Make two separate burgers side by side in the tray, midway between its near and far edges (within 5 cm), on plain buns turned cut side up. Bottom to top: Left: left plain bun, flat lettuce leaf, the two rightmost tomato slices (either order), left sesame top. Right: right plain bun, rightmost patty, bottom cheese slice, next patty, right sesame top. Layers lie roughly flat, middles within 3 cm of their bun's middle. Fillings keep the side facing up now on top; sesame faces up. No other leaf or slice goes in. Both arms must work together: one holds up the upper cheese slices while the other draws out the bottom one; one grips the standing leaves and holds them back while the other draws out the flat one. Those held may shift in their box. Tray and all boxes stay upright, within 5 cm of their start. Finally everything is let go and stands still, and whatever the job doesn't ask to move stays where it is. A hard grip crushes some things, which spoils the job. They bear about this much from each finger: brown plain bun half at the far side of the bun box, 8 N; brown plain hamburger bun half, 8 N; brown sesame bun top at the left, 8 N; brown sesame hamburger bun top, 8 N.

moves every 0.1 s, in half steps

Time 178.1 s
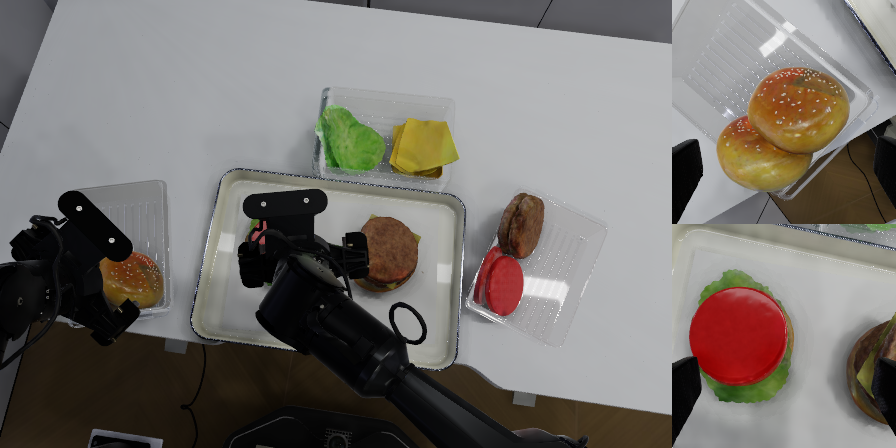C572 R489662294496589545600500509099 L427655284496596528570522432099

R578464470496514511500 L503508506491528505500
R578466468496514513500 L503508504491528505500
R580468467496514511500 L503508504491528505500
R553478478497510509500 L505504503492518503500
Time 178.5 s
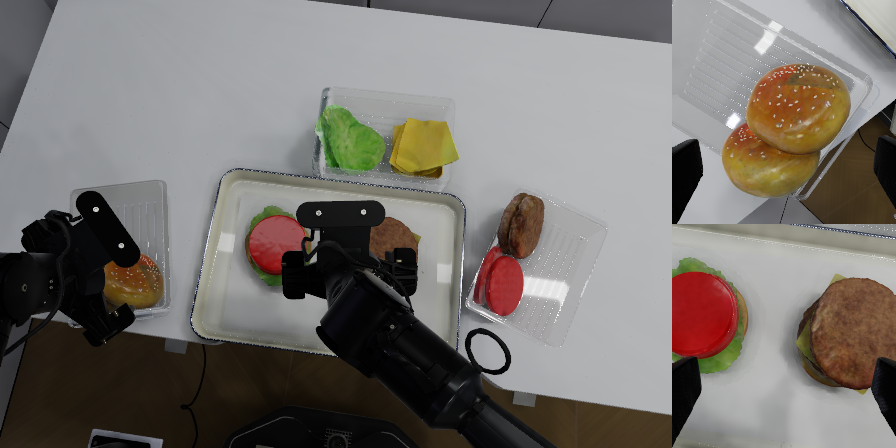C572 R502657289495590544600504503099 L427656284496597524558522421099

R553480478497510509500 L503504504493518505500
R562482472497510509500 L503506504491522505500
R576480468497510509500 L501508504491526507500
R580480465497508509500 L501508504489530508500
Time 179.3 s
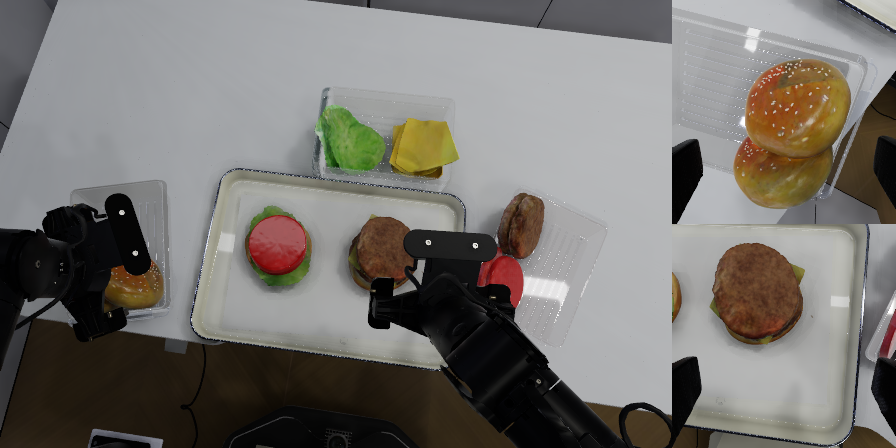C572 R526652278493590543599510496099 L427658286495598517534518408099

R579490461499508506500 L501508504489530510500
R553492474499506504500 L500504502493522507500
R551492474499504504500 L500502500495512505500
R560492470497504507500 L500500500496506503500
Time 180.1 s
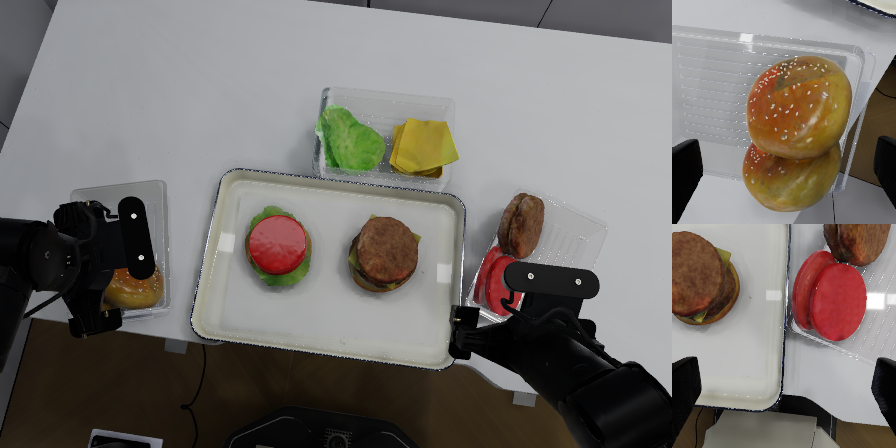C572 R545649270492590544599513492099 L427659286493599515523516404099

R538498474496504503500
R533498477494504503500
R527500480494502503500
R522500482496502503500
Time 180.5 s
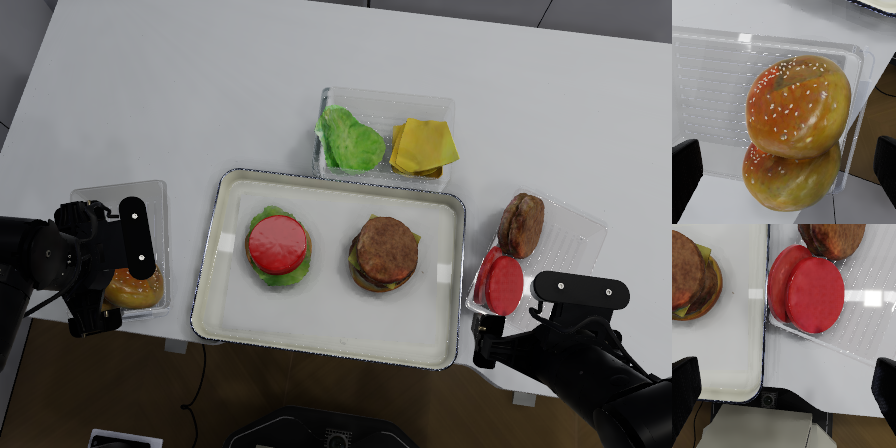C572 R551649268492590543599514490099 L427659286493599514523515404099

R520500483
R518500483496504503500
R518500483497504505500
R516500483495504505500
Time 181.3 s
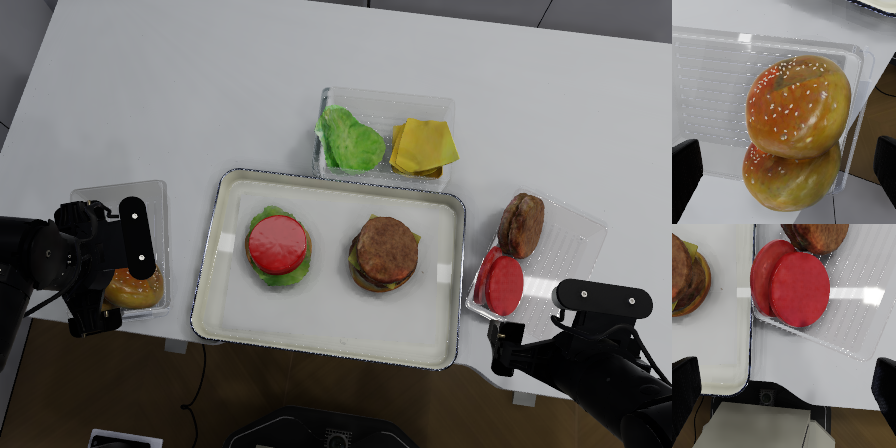C572 R555648266491590543598514489099 L428659286493599514523515404099

R501502492
R501502492
R501500494
R499500496
hold
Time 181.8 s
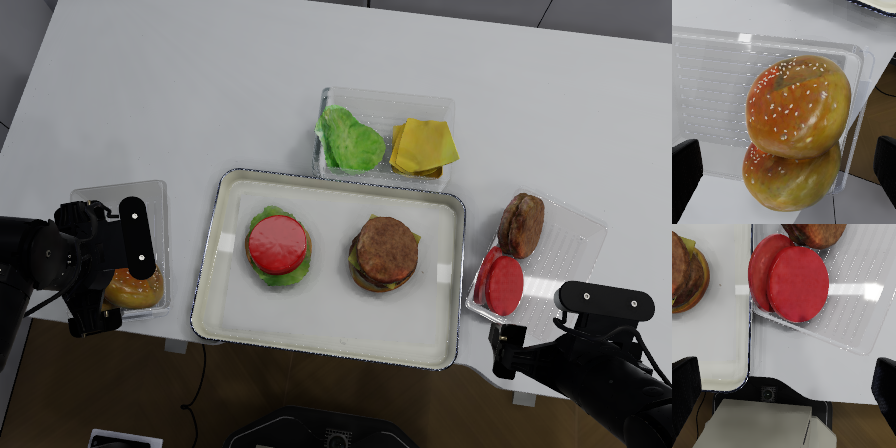C572 R555649265491590542598515488099 L428659286493599514523515404099

hold
hold
L500528500
L500556500
L500552500
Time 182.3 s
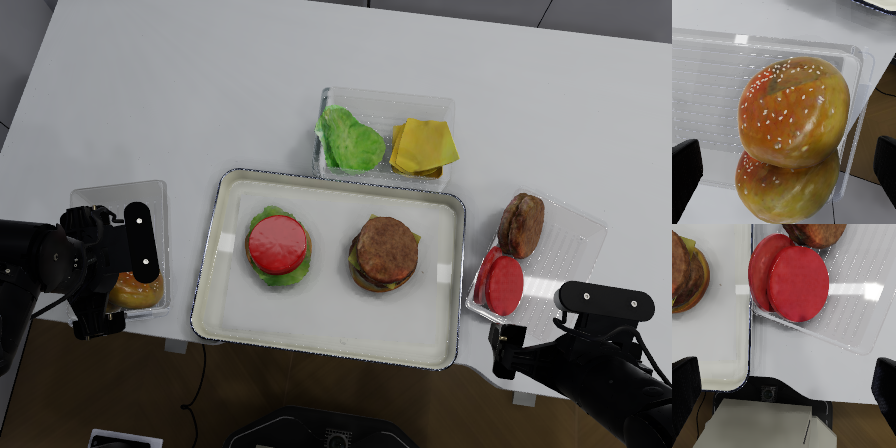C572 R555649265491591542598515488099 L428664286493599513522514403099

L496540511
L493526519
L490520526
L488514530
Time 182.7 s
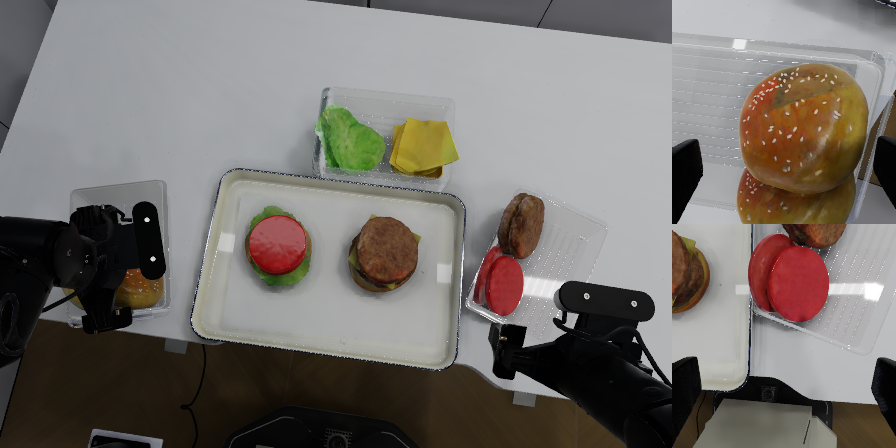C572 R555649265491591542598515488099 L427668288493599512522513403099

L486516528
L488518526
L491514520
L494514513
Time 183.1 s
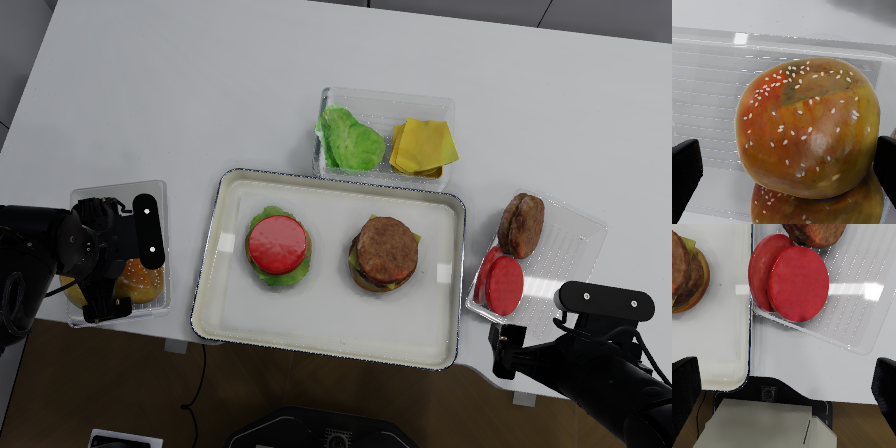C572 R555649265491591542598515488099 L426671291493599512521513403099

L495516509
L495520507
L494518503
L495516507
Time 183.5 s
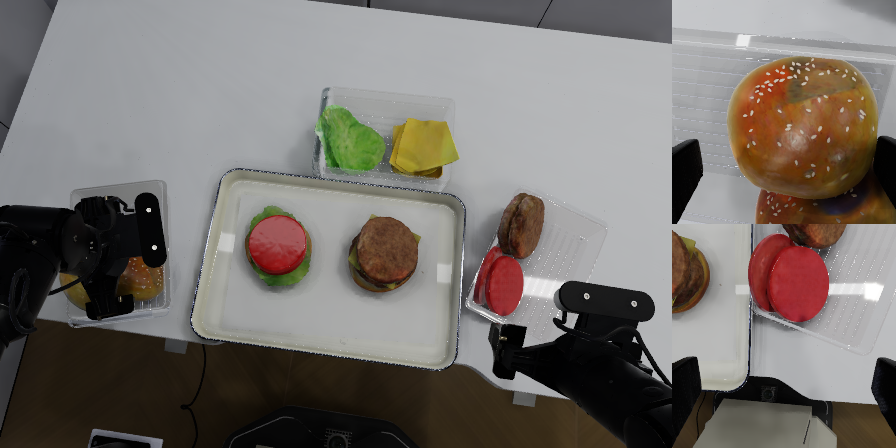C572 R555649265491591542598515488099 L425672292493599513521514403099

L495516509
L494516511
L495512509
L495508507
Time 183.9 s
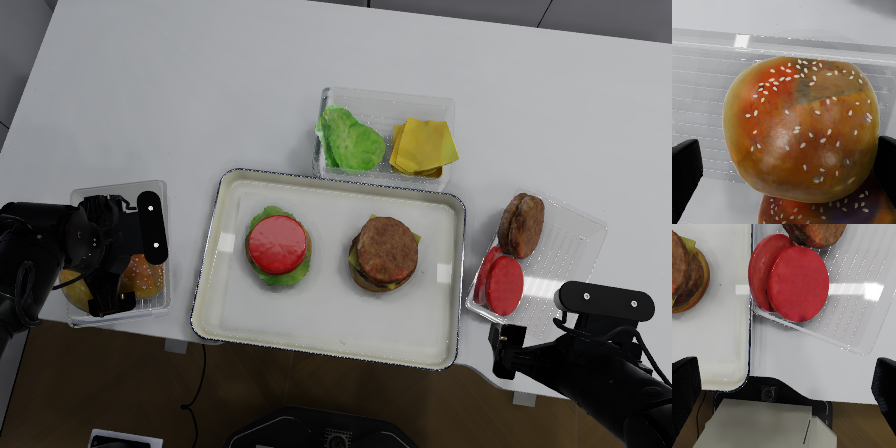C572 R555649265491591542598515488099 L425675294493599512521514403099

L497504505
L497502505
L497502505
L496502503
L498502502
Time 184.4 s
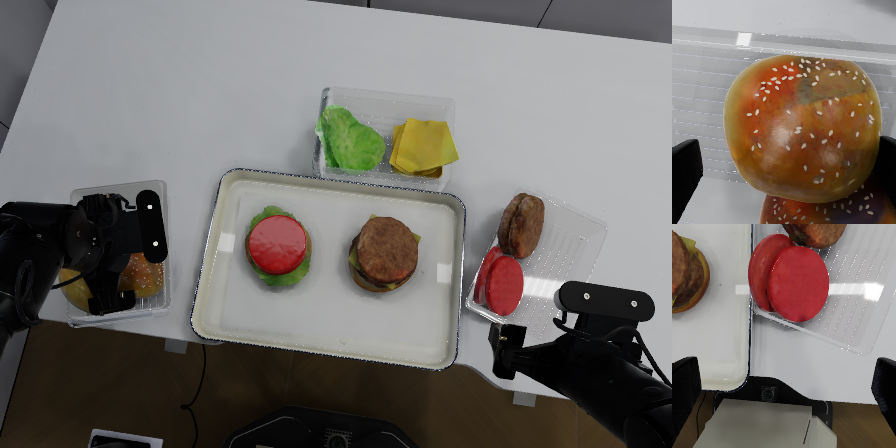C572 R555649265491591542598515488099 L425675294493599513522514403099

hold
hold
hold
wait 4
L508502497489506508500
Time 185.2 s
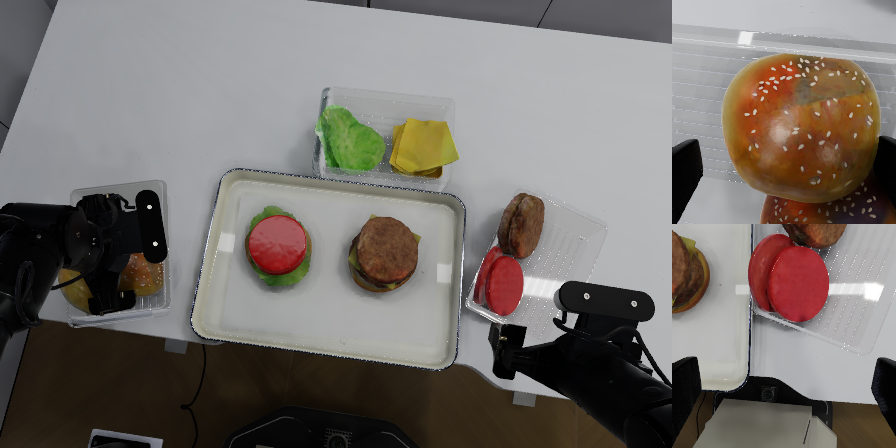C572 R555649265491591542598515488099 L425675294493599513522515403099

L517504493478512518500
L517510495477514520500
L513512494478512518500
L506508497488506512500
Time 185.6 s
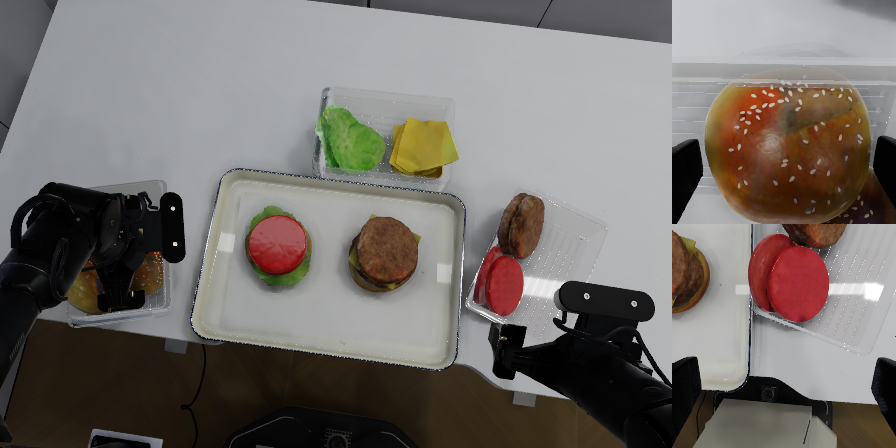C572 R555649265491591542598515488099 L427678294485599503514505401099

L502506500493502507500
L500508502
L498510502
L498512502
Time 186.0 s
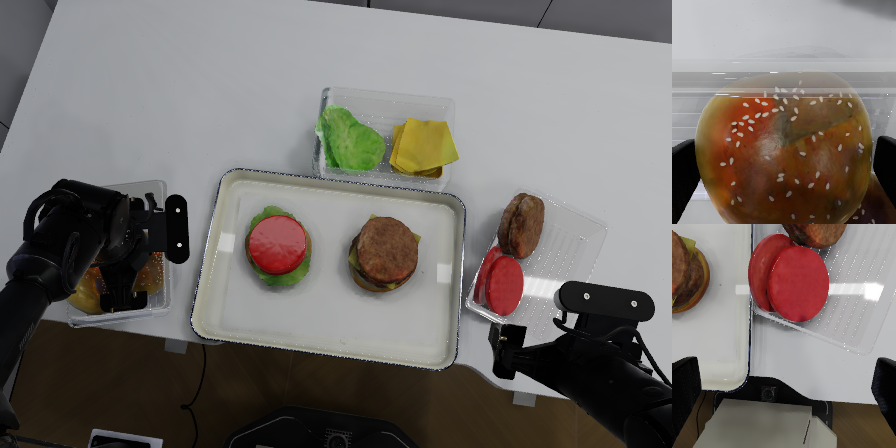C572 R555649265491591542598515488099 L427680293483599500514502401099

L500512502
L500508500
hold
hold
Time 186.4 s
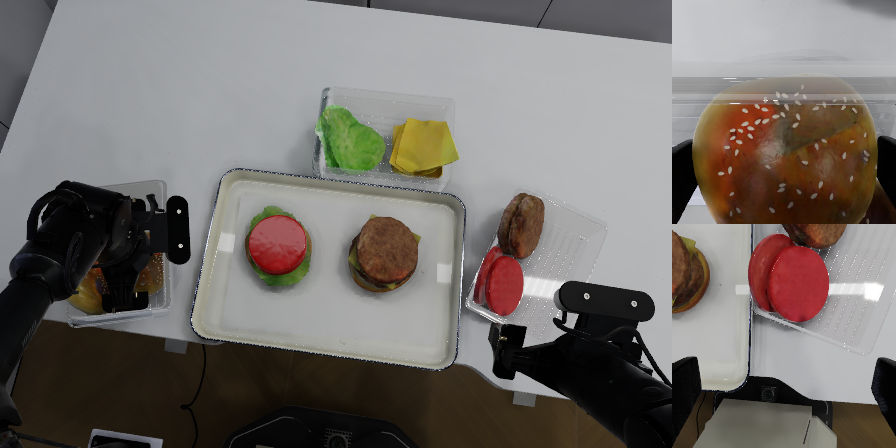C572 R555649265491591542598515488099 L427681293483599500514503401099

hold
L500500500500502502495
L500500500500502500495
L500500500500500500495
L500500498500500500495
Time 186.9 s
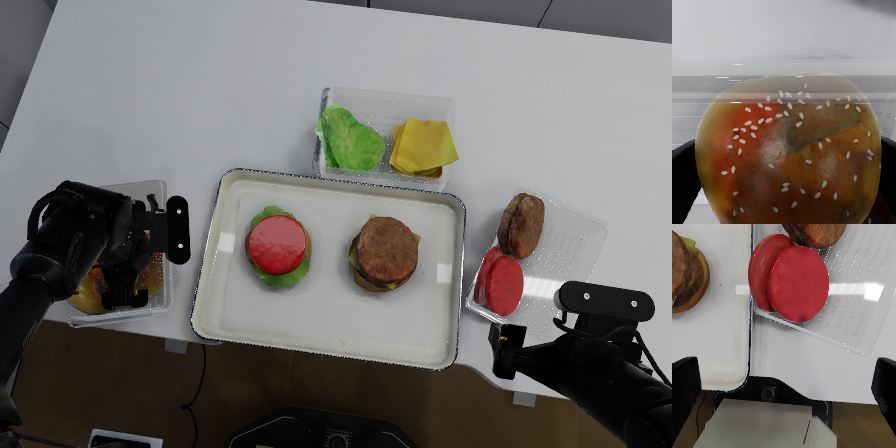C572 R555649265491591542598515488099 L427681293483598501513503401093

L502500498500500500495
hold
hold
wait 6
L500500502500500500495
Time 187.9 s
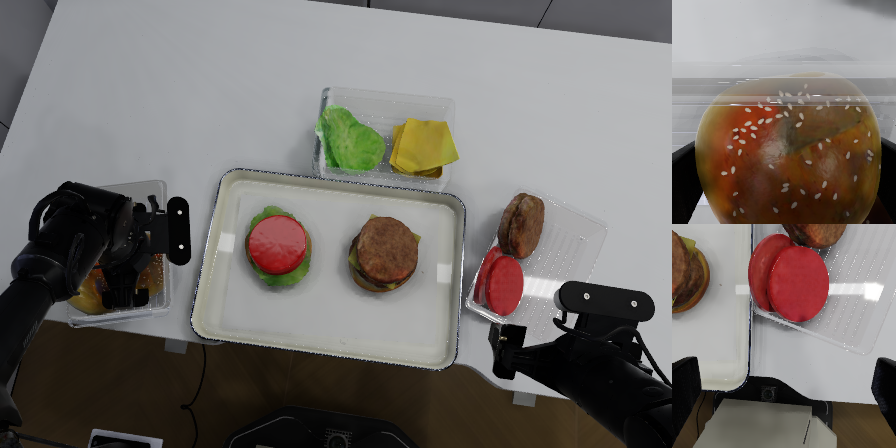C572 R555649265491591542598515488099 L427681293483598500514503401089

L500500502500500500495
hold
hold
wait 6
L500480500
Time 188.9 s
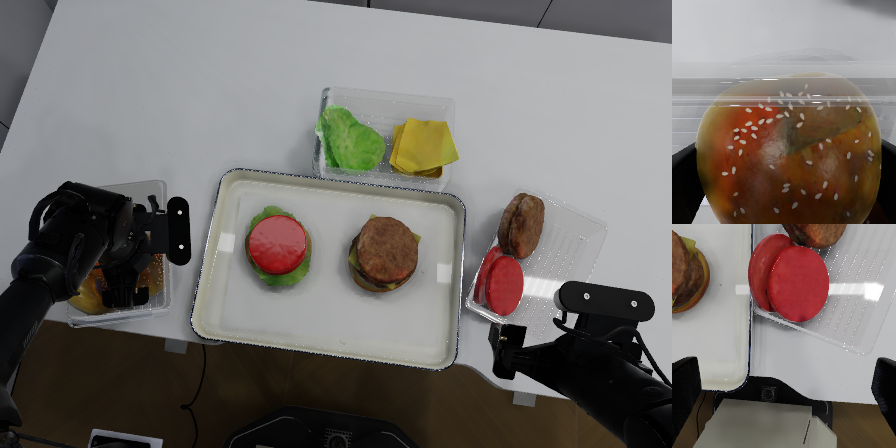C572 R555649265491591542598515488099 L427681293483598500513503401086

L500460500
L500436500
L500420498
L500406498512504498500
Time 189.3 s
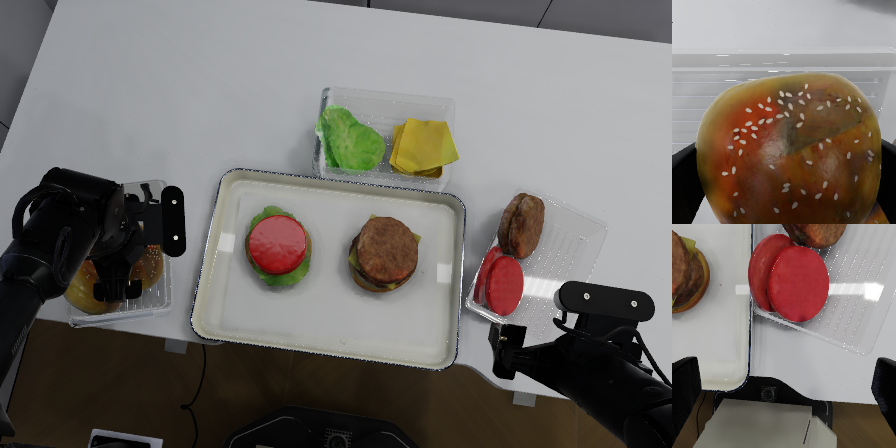C572 R555649265491591542598515488099 L427672294482598501513504401086

L500400498524506496500
L499430496519504495500
L499462496512502496500
L499484496
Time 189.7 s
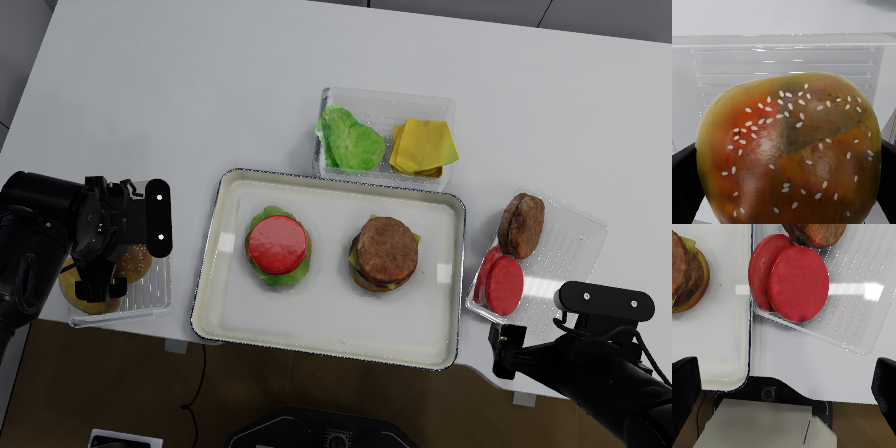C572 R555649265491591542598515488099 L427662294483598511511513401086

L501490496
L501492496
L501492496
L500494498
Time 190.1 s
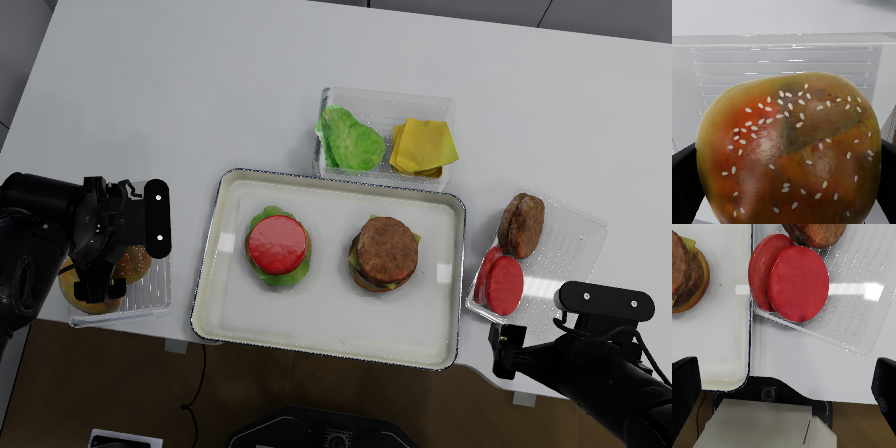C572 R555649265491591542598515488099 L427662294483598511511513401086

L500496498
hold
hold
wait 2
L531494503503492491500
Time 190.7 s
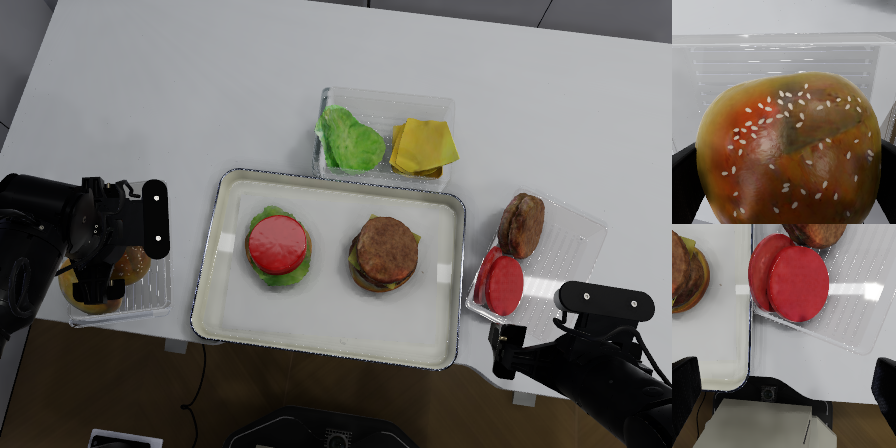C572 R555649265491591542598515488099 L427661294484598511511513402086

L559488505508486485500
L580484504509480480500
L590484504509478478500
L592484504507476477500
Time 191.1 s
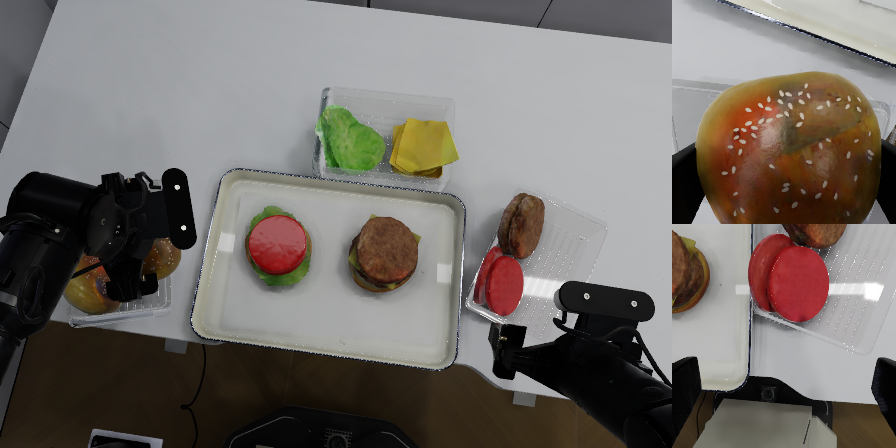C572 R555649265491591542598515488099 L439659295493599515522516404086

L589486502507476477500
L591490502503474477500
L592494504501474480500
L592496504499476480500
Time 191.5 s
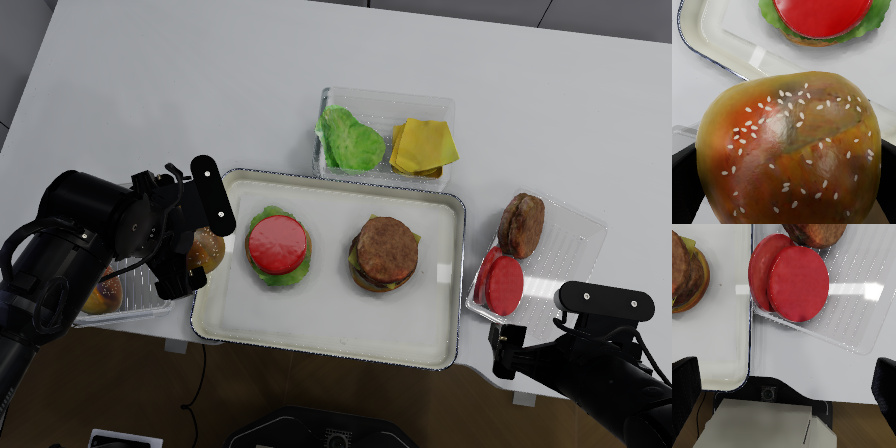C572 R555649265491591542598515488099 L453656295503598518537516408086

L592504504499478482500
L594508504499478482500
L592510508501480482500
L595514510503480483500
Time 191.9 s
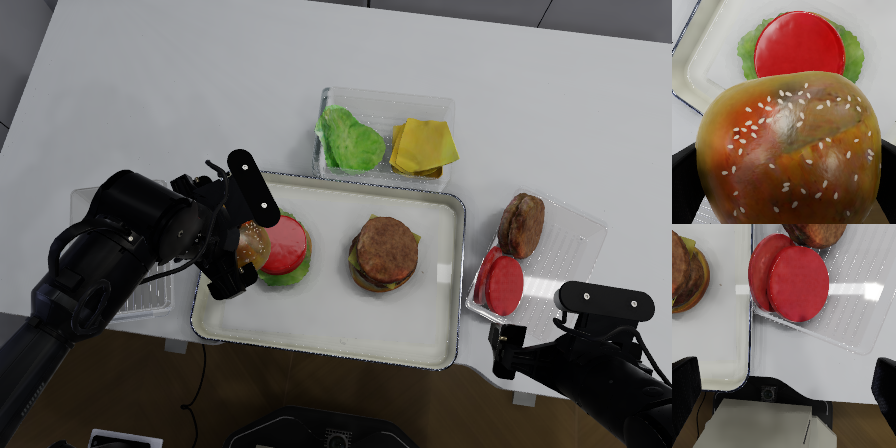C572 R555649265491591542598515488099 L467656295510598519548512413086

L595516512505480483500
L597518511505480483500
L597518513505480483500
L597518513505480483500
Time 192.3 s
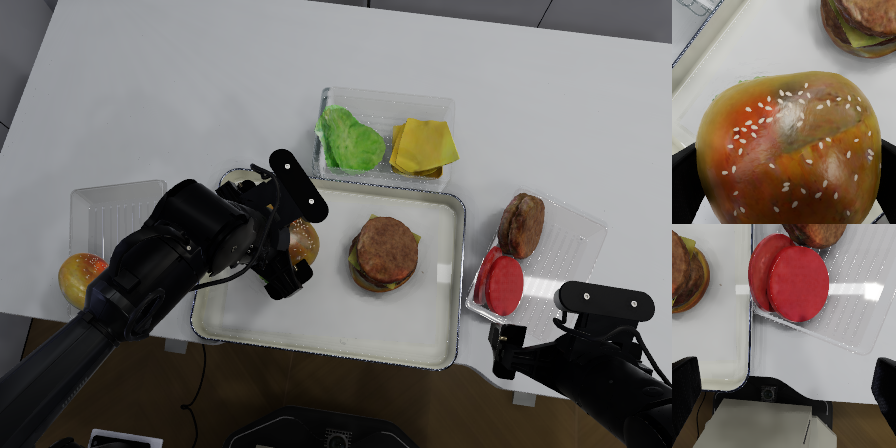C572 R555649265491591542598515488099 L483658296517596522558508419086

L597520513505482483500
L565516512504488489500
L565514512506488489500
L575514511506486489500
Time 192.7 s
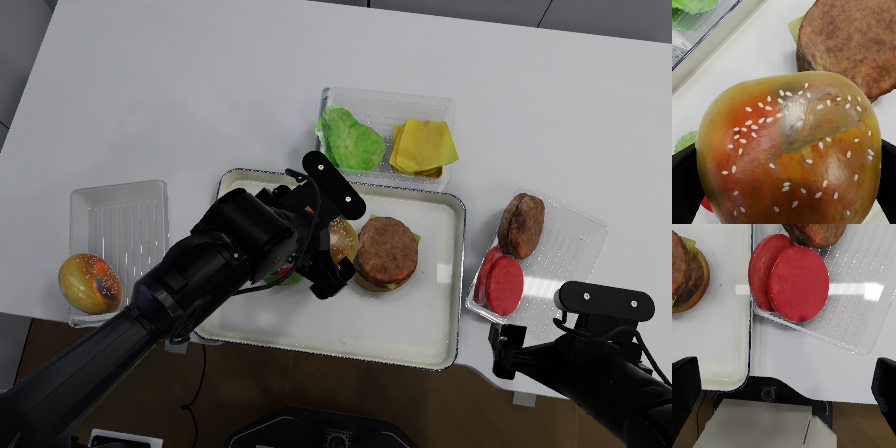C572 R555649265491591542598515488099 L494660296522594525565505424086

L587516513508484485500
L564514510506488489500
L556518511505488491500
L554520510505490491500
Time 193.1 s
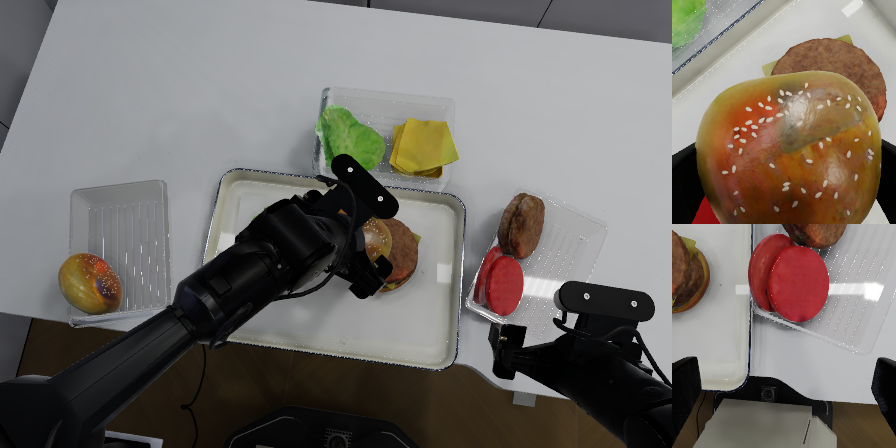C572 R555649265491591542598515488099 L504662297526592528571502429086

L554522512507490491500
L550522508507492491500
L538516508505494493500
L528518508505496495500
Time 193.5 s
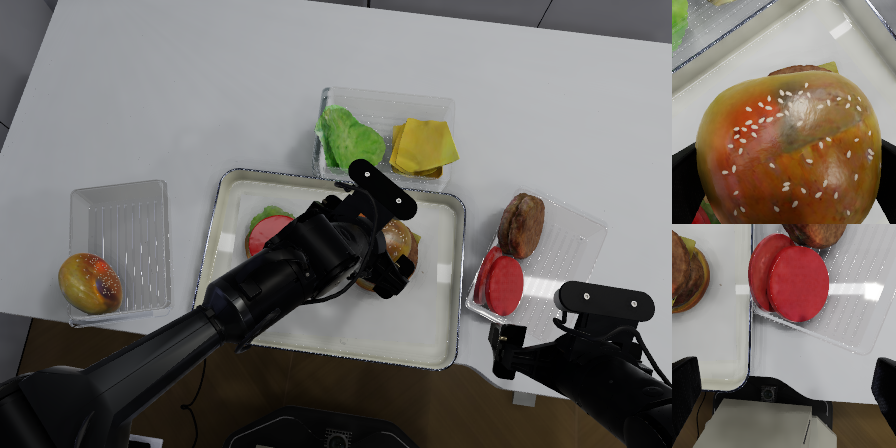C572 R555649265491591542598515488099 L510664298528591530574499433086

L521520507506498497500
L519522507
L517526503504500499500
L512528502502500500500
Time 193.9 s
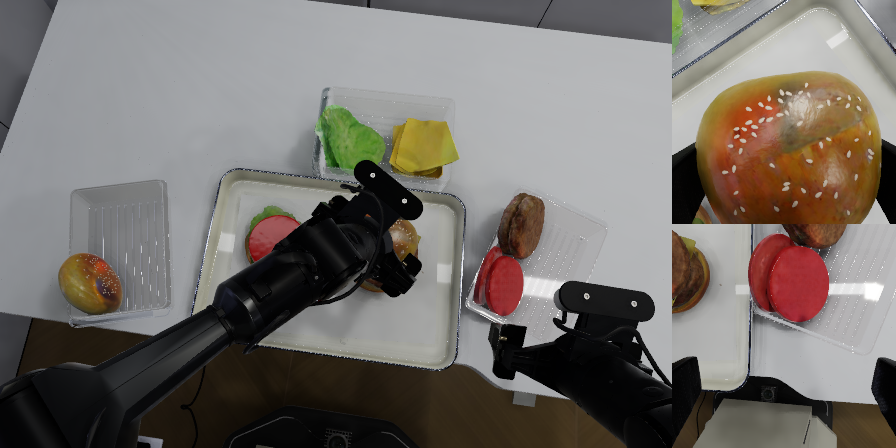C572 R555649265491591542598515488099 L513666298529590532575499434086

L512530502502498500500
L510528502
L508522501
L506518499
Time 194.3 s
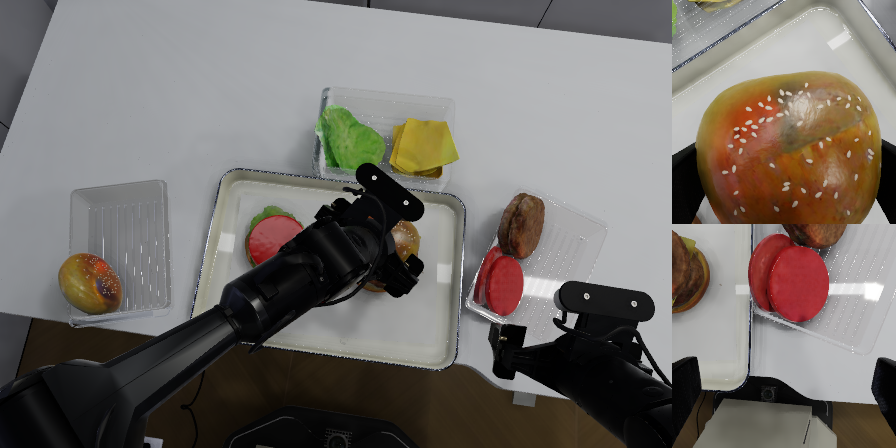C572 R555649265491591542598515488099 L513668299529590532576499435086

L506514499
L506514499
L506514499
L504512499
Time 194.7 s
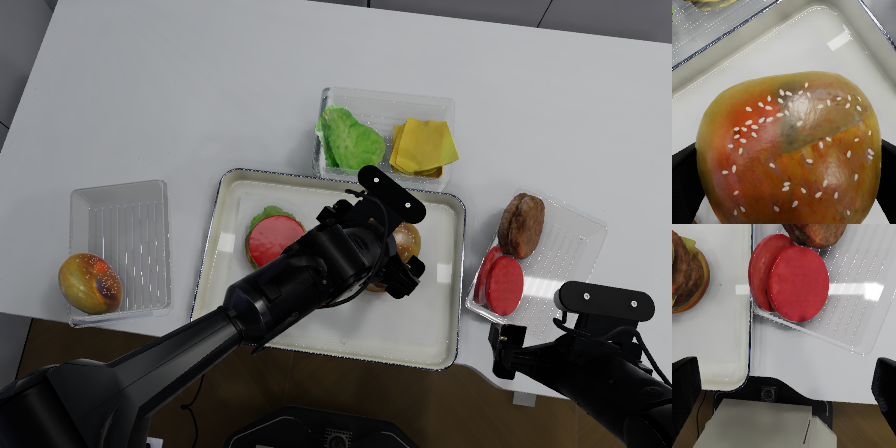C572 R555649265491591542598515488099 L514669298529590533576499435086

L502508500
hold
hold
L500500500500500500514
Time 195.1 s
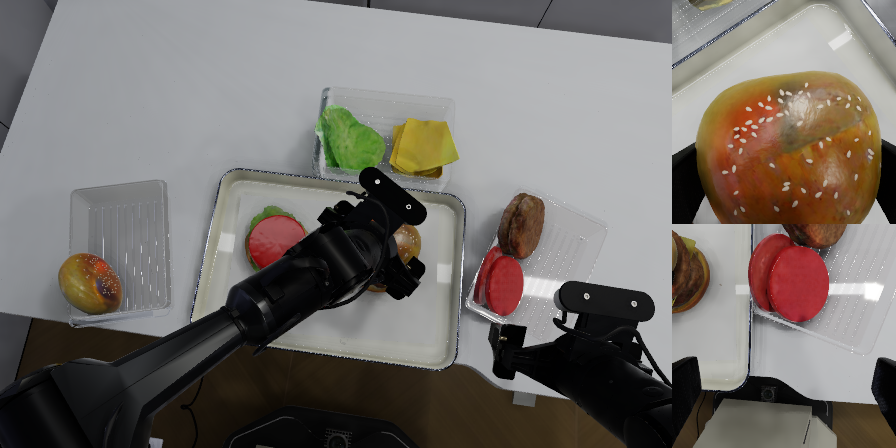C572 R555649265491591542598515488099 L514670299529590533576500434089

L500500500500500498514
L500500500500500500507
hold
hold
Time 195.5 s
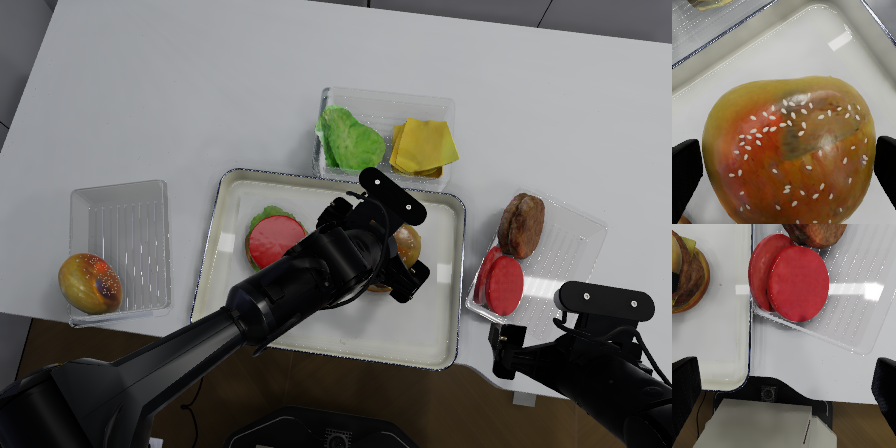C572 R555649265491591542598515488099 L514670299529590533575500434099

hold
L492470499
L485440496
L460432500499508506500
L440432503498516510500
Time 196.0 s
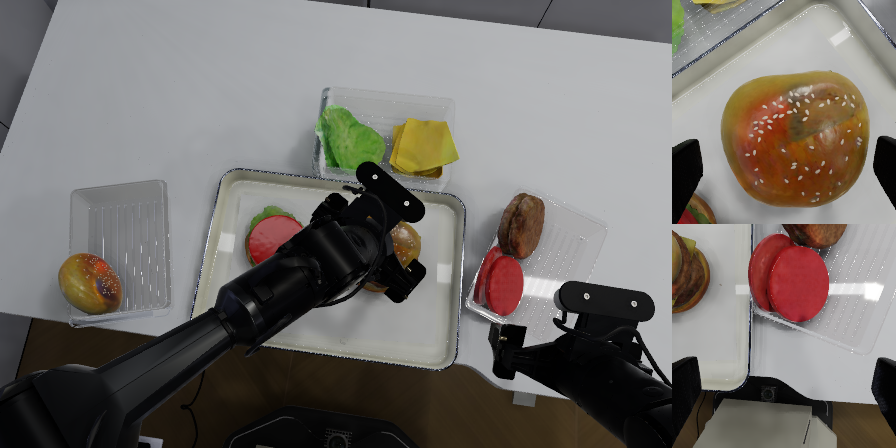C572 R555649265491591542598515488099 L511664298527591532574502432099

L436450506498518512500
L428462505496518515500
L424466504494520515500
L416466505495522517500
